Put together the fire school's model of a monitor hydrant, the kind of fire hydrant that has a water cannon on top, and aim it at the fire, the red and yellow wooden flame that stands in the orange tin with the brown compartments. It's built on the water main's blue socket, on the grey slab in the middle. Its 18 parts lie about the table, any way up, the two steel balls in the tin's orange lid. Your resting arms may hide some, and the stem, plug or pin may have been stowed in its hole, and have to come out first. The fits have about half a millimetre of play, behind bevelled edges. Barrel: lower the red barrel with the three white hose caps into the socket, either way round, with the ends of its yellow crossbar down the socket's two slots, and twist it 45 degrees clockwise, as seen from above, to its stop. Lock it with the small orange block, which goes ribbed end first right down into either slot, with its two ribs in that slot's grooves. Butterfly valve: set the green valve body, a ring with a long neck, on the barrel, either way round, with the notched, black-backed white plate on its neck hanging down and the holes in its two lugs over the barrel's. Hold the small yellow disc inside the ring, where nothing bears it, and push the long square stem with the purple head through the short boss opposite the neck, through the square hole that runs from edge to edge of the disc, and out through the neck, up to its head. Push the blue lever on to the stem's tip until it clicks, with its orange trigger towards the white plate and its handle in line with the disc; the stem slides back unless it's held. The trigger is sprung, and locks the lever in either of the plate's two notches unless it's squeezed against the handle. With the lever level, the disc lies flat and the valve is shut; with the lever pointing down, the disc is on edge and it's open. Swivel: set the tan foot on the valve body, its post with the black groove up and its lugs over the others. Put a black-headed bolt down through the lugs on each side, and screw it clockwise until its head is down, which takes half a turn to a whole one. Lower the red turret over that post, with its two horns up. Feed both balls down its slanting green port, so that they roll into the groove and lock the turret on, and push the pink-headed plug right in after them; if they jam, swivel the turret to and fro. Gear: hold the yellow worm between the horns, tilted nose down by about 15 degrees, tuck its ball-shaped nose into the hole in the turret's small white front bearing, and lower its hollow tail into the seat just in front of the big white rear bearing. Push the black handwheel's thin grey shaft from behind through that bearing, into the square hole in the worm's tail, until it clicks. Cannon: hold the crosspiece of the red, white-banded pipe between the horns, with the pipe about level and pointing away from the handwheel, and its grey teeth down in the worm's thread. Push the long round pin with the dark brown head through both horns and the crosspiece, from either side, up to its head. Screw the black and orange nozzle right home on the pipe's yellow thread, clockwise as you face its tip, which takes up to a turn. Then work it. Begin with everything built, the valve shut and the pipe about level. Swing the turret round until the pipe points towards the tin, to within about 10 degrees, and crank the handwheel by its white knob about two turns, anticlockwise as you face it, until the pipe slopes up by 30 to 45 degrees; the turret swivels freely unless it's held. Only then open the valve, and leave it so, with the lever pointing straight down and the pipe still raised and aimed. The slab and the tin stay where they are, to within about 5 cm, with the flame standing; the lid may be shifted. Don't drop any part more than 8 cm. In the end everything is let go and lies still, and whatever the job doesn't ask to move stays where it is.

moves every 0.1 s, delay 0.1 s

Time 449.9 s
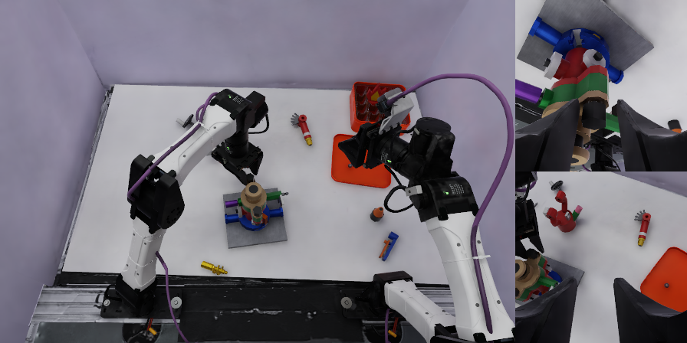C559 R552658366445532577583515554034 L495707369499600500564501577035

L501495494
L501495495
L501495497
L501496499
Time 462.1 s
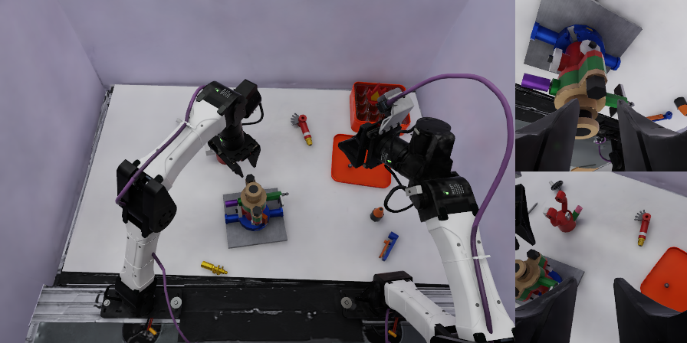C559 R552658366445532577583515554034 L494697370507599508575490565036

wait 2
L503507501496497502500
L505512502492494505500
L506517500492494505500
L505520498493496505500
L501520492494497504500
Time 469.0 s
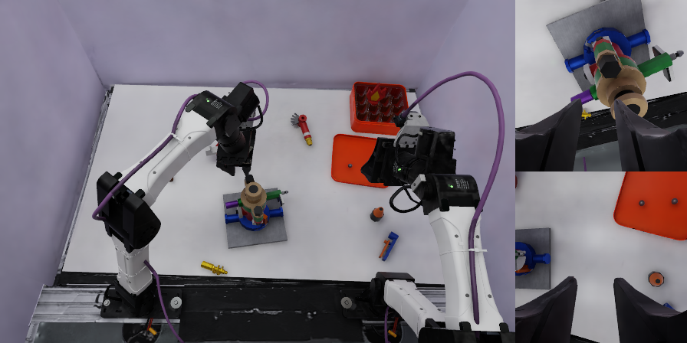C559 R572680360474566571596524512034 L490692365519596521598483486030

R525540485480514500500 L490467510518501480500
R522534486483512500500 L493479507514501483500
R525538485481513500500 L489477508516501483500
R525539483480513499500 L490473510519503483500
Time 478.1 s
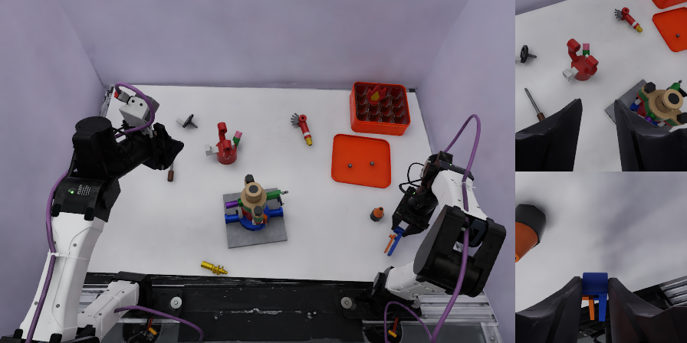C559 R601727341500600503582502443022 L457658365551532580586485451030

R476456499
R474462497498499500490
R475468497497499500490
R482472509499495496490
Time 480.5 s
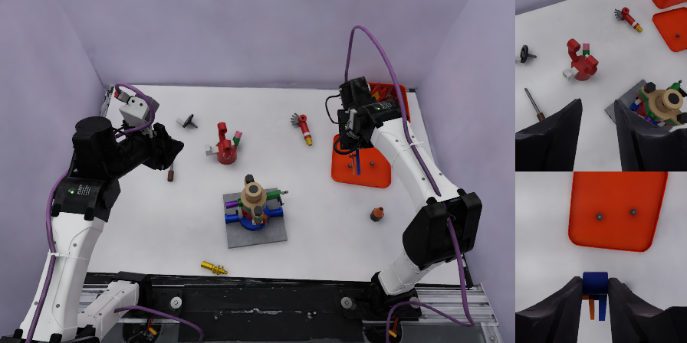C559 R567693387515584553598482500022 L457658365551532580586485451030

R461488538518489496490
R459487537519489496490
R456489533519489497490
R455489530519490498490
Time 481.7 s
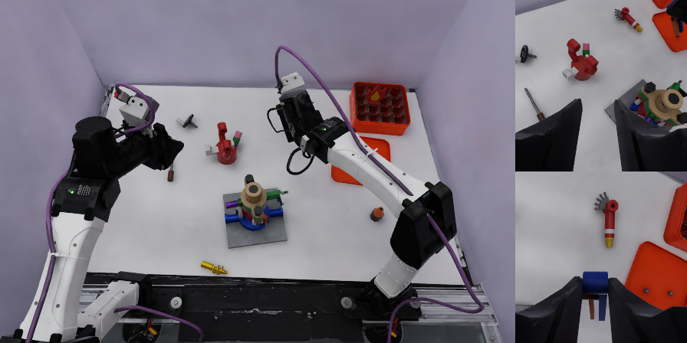C559 R528685399493557582593475525022 L457658365551532580586485451030

R458501504514494501490
R465500503512495501490
R466500502512495503490
R468501500512496503490
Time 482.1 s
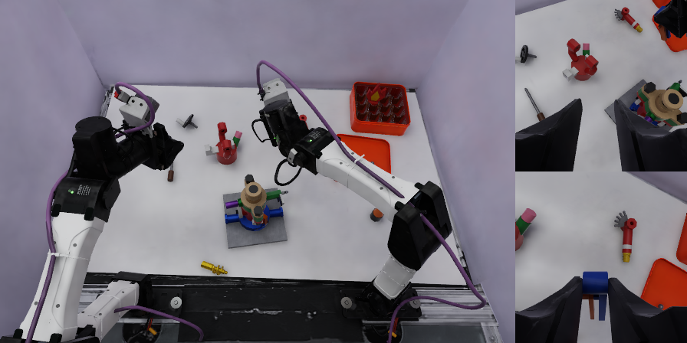C559 R517685397486550586592474530022 L457658365551532580586485451030

R461501496513495504490
R467500497511496503490
R467501495511496504490
R469503493512497505490
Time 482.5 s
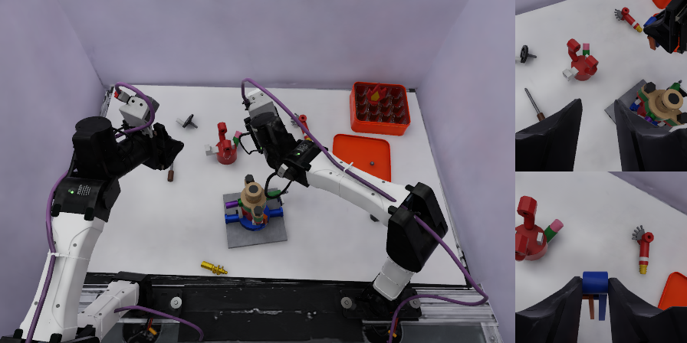C559 R507685393479543588591475534022 L457658365551532580586485451030

R464504489512496505490
R470503491510496504490
R470501490510496505490
R473502488511497506490
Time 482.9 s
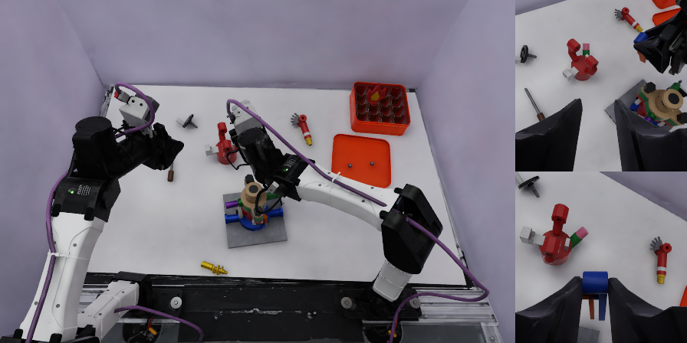C559 R496685387471535589589476538022 L457658365551532580586485451030

R467505482511496507490
R472505486509497506490
R473504485509497507490
R476504484509498507490
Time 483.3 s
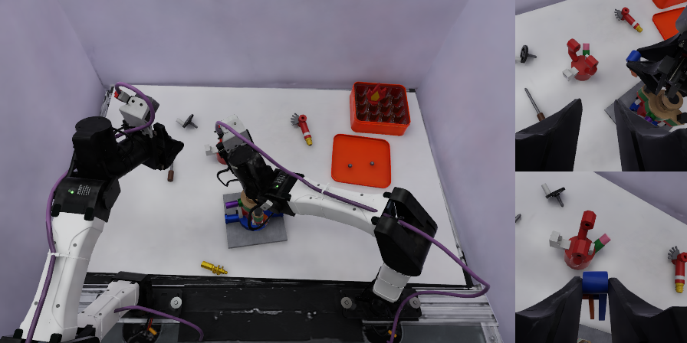C559 R489686381465529589588477542022 L457658365551532580586485451030

R472507477509497508490
R476506481508497506490
R477508480507497507490
R480508480507498507490
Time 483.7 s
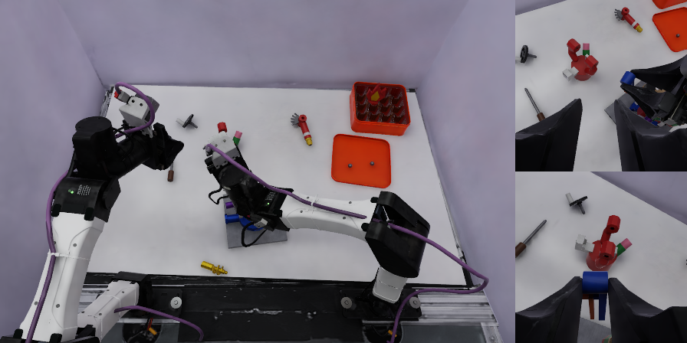C559 R480688373458521588587480546022 L457658365551532580586485451030

R477510474508498509490
R473514467507496509490
R474516466507496509490
R477515468507497510490
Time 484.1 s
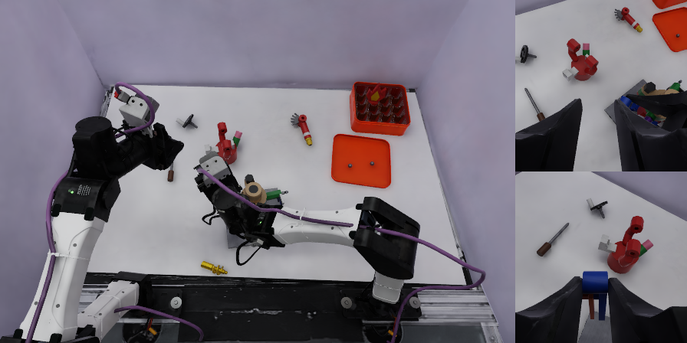C559 R472691363453515587585482549022 L457658365551532580586485451030

R479514470506498510490
R480516469506498510490
R484515474505499509490
R485518479504499509490
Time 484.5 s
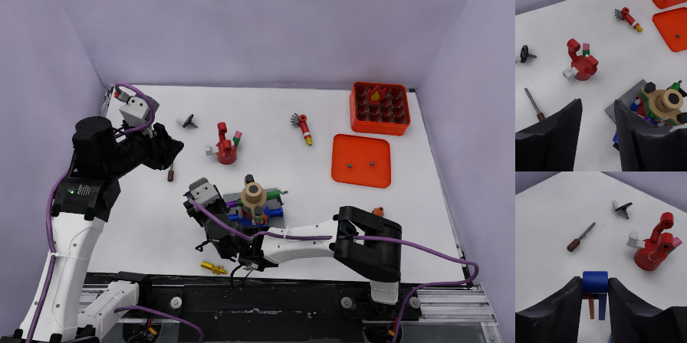C559 R465696353448509585584486553022 L457658365551532580586485451030

R485520483504500508490
R482525491503500506490
R481526496503501505490
R481521501502501504490
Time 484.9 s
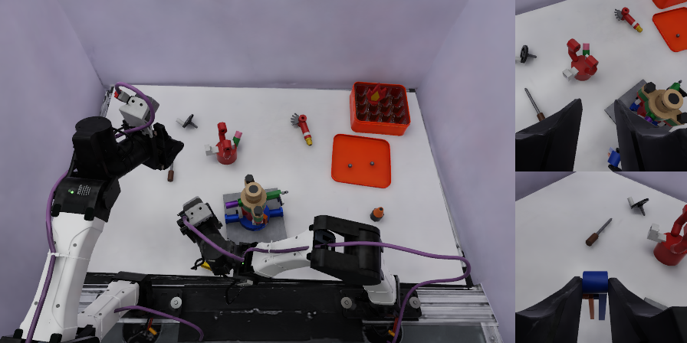C559 R460703346445505584583488555022 L457658365551532580586485451030

R486506503503501506490
R490502503503501506490
R492502502502501506490
R492506502502501505490
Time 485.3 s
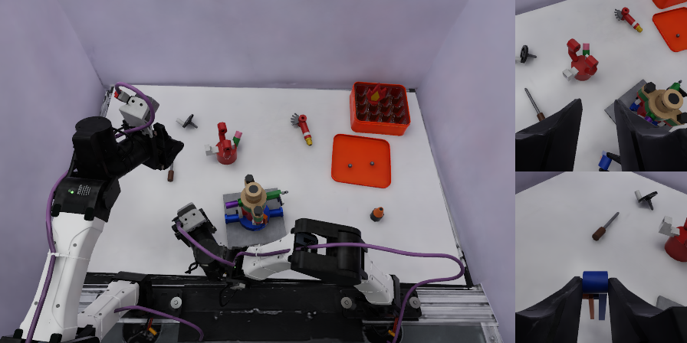C559 R455710346446505584583488555022 L457658365551532580586485451030

R493509501502501504490
R495509501502501503490
R495507500502500504490
R495505501502500504490
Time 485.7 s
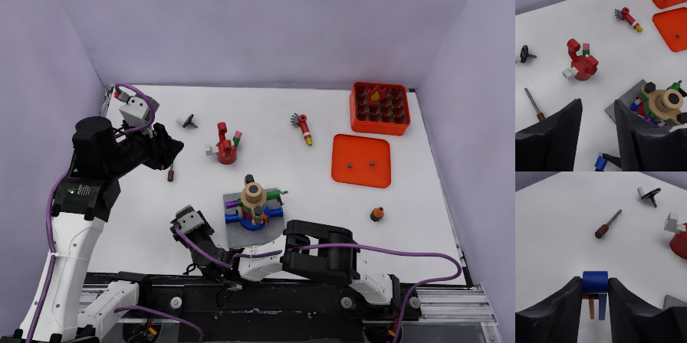C559 R454714346446505584583488554022 L457658365551532580586485451030

R494504501502500504490
R495503501502500504490
R496501500502500503490
R498499500502500503490
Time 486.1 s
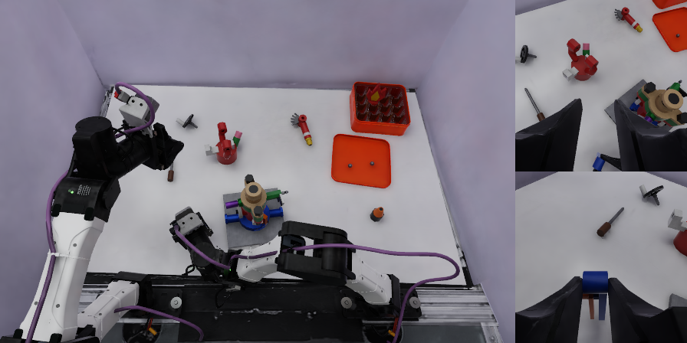C559 R453716346446504584583489554022 L457658365551532580586485451030

R498498500502500503490
R498498500502500503490
R498498500502500503490
R498499500
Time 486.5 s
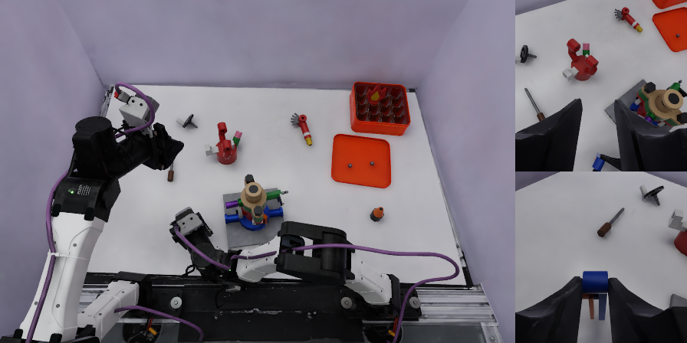C559 R452716346446503584583489554022 L457658365551532580586485451030

R499498500
R499497501
R500497501
hold
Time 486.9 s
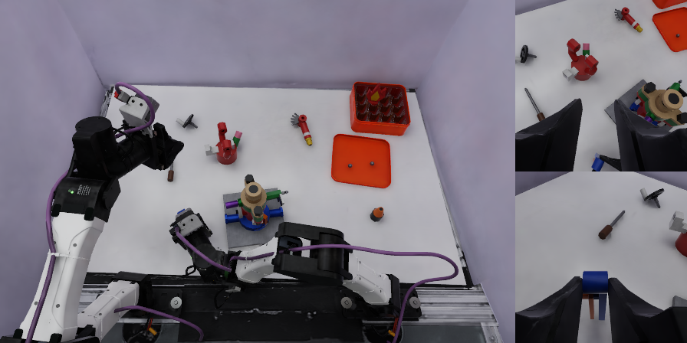C559 R452716346446501584584490554022 L457658365551532580586485451030

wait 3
R501505501
R501508501499502500490
R501513501
R500516501
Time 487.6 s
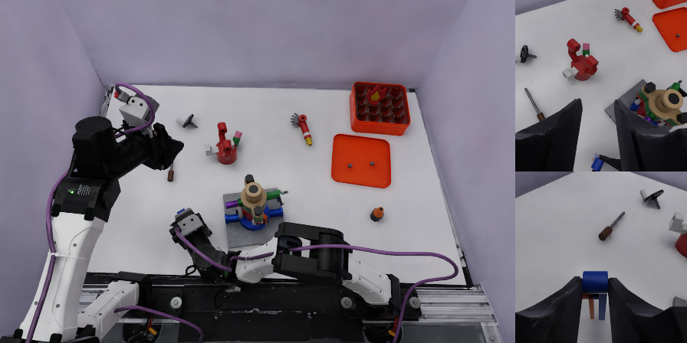C559 R452716346446501584584490554022 L457658365551532580586485451030

R500516500
R500513500500500500490
R499507499
R499502499
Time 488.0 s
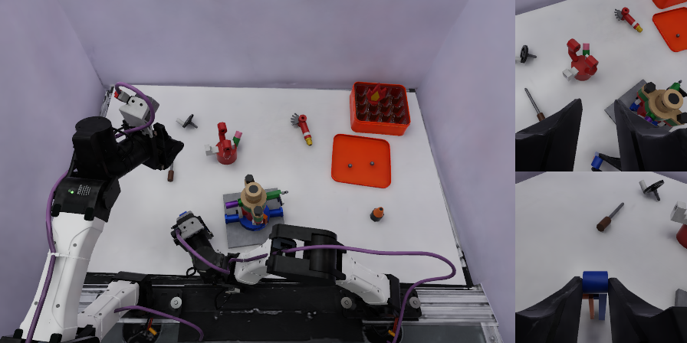C559 R452721346447502585584489553022 L457658365551532580586485451030

R499501499500500501515
R500501499500500500515
R500501499500500500514
R500502499
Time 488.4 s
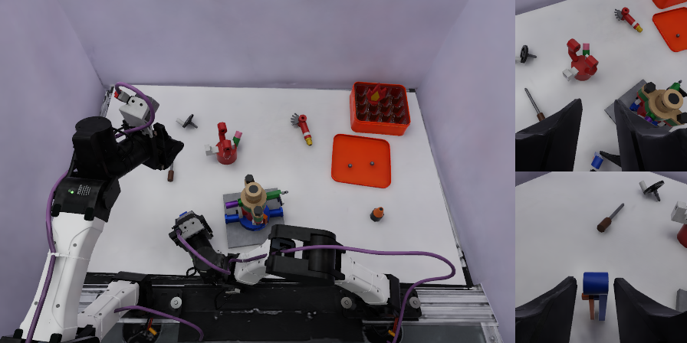C559 R452721346447501585584490553034 L457658365551532580586485451030

R500502499
R500502499
R500502500
R503500496
R507497492499501500500
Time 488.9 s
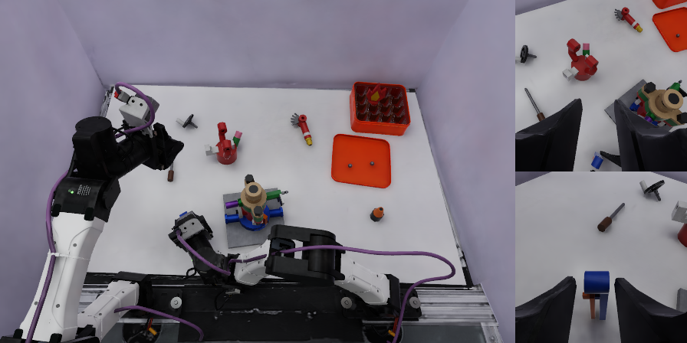C559 R452721346447501585584490553036 L457658365551532580586485451030

R509495487
R511494484
R512492484500500500500
R510487491
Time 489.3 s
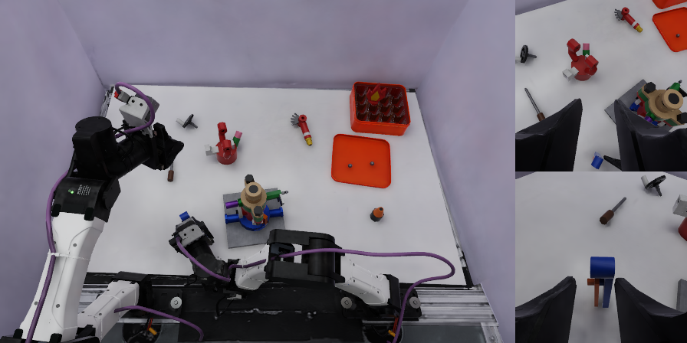C559 R453723343447502585584488553036 L457658365551532580586485451030

R509482494
R509479496500501504500
R510479494500501503500
R510480492500500503500
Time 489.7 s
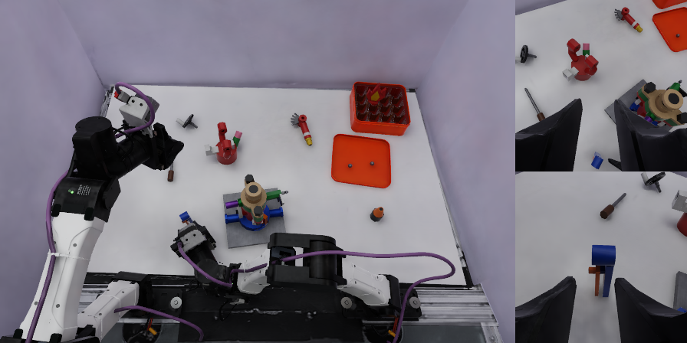C559 R455723340447503585584487553036 L457658365551532580586485451030

R509481492
R509483493
R508484496
R507485499
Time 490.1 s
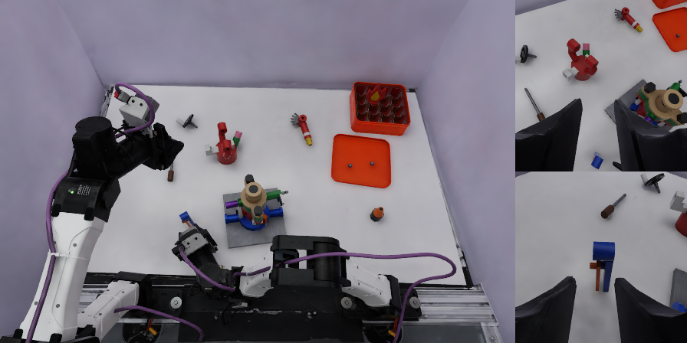C559 R456722337447503585584488553036 L457658365551532580586485451030

R506485500
R506485501
R506486501
R506485501
R504486501
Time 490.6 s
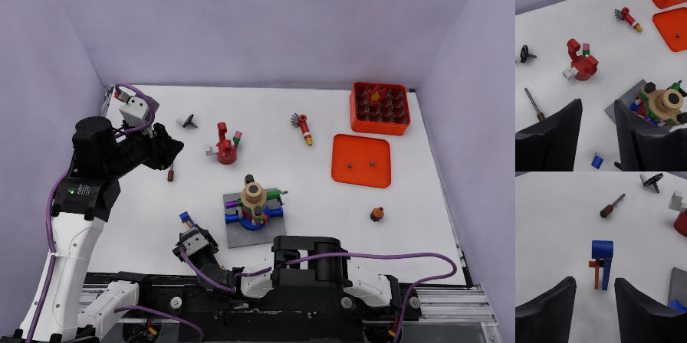C559 R456721337447503585584487553036 L457658365551532580586485451030

R502491501
hold
R501505501
R501506501
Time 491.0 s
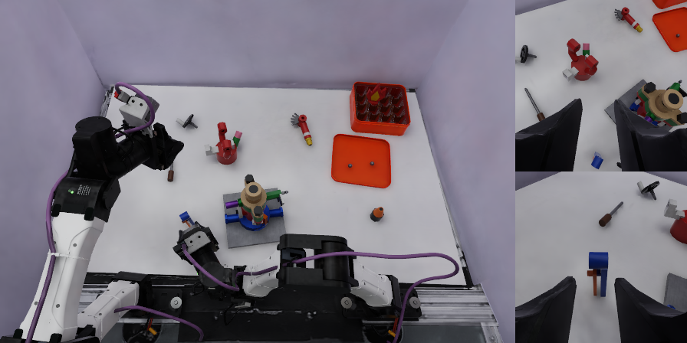C559 R457717337447501585584490553036 L457658365551532580586485451030

R501505501
R500504501
R500504501
R500504500
R500504500
R500503500
R500503501
R501504497500497495500 L488492497502496499500
R502504494501494490500 L477485494505492498500
R502504492502492487500 L467476491508489498500
R501499491502490487500 L464471487510488498500
R498491491502490490500 L469473487509490498500
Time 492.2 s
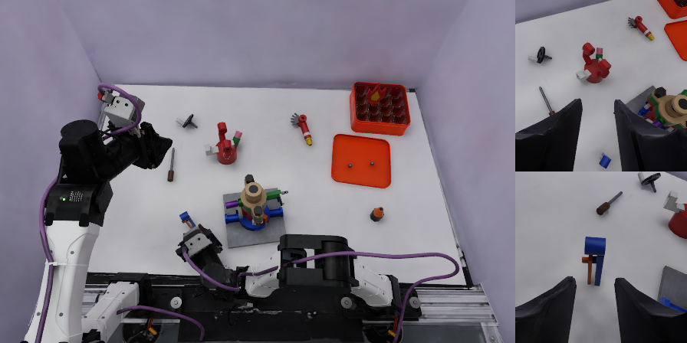C559 R459721336445506584582483555036 L449654364544527586590487458030

R498488492502489489500 L470473488509490499500
R499488493502488488500 L470472488509490500500
R500490494502487487500 L469469488509490500500
R501485497502488488500 L481474490508495501500
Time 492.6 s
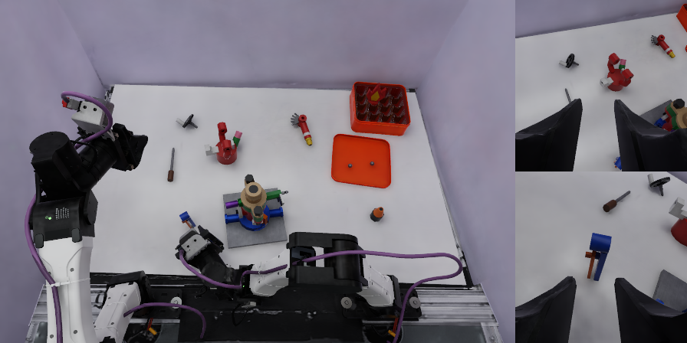C559 R459720334440510579576475560036 L439649362532521592595489469030

R502481502502489490500 L494482492505499500500
R503481505502486487500 L504490495502503500500
R503484505502483484500 L506492497502503500500
R501488504501480481500 L504492497
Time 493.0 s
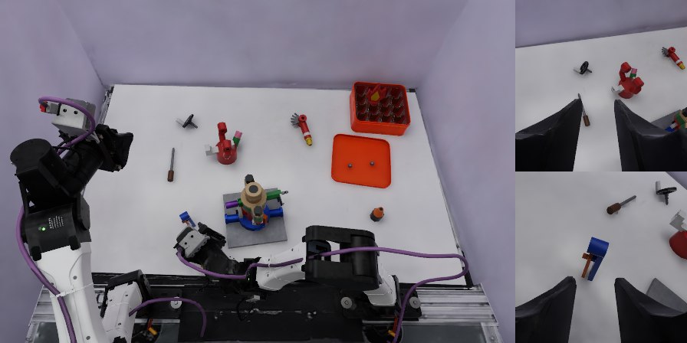C559 R460716335434516574567467567036 L433644359526515596597492475030

R500492502500478479500 L503492498
R499495500499477478500 L503493498
R497494500498476478500 L502495499
R494489501497475481500
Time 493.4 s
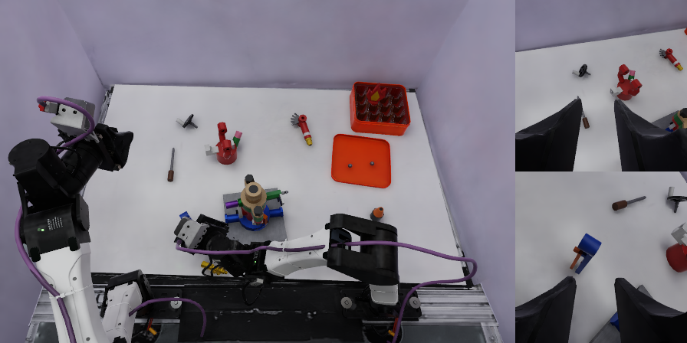C559 R462714338427531561546456577036 L434642359527513595596492474030

R493485501496474483500
R495485501495473484500
R495486501494473484500
R495487500492472486500
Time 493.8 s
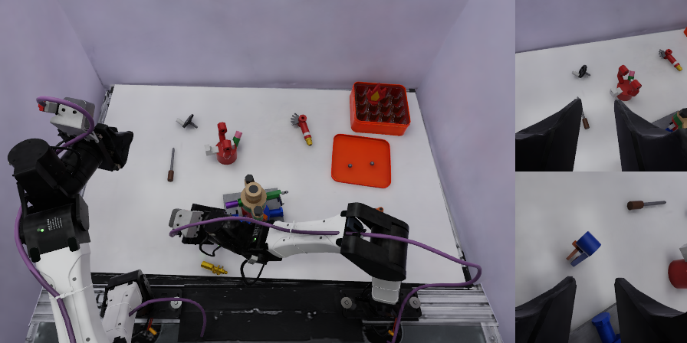C559 R462713342424548544521454586036 L434641359527513595596492474030

R496487499491472487500
R497491498489471488500
R497496497488471488500
R497504496485470489500
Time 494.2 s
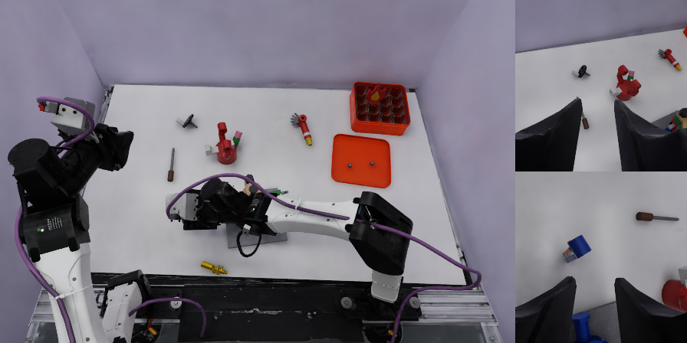C559 R461709346423557527501459591036 L434641359527513595596492473030

R498511495483470489500
R499513494481471491500
R499510493480472494500
R499506486480474497500
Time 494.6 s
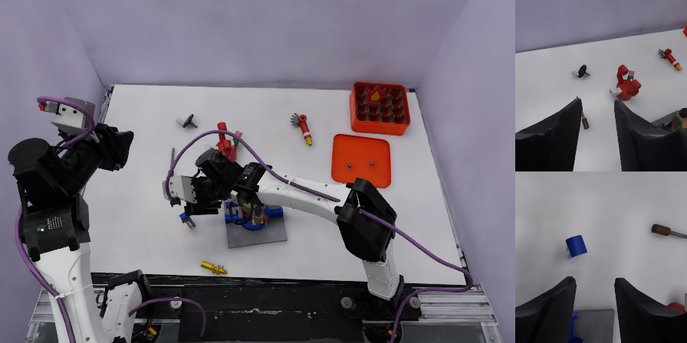C559 R459709351425567499475474593036 L434642359527513595596492473030

R500504481481477499500
R501503477482479501500
R500501477482481502500
R497502482485484503500
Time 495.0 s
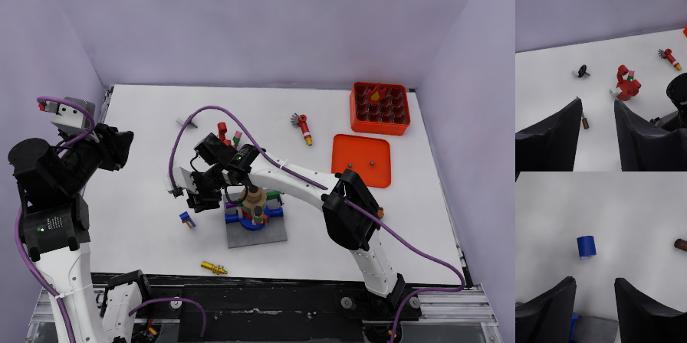C559 R458711350429567477459489591036 L434642359527513595596492473030

R496502489488488503500
R496504492490491503500
R495503494491492503500
R494501496492493503500
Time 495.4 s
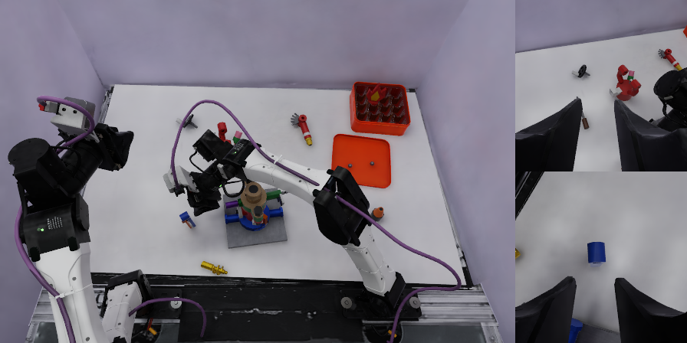C559 R457713349431564466453496588036 L434642359527513595596492473030

R494501497492494504500
R496500496493494503500
R498498494494495503500
R498496494495495503500
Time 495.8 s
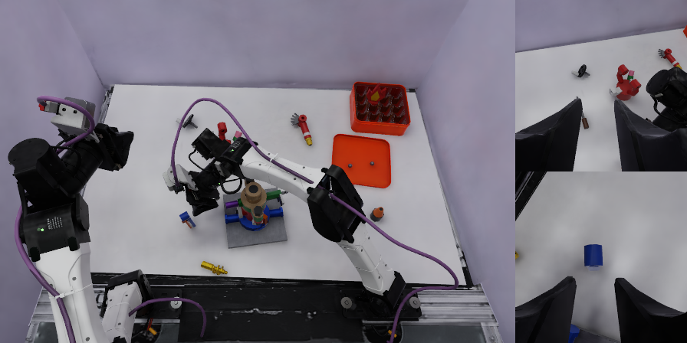C559 R456715349431562462451499587036 L434642359527513595596492473030

R498495493496496503500
R498495494496496503500
R498495494496496503500
R498496495497497502500
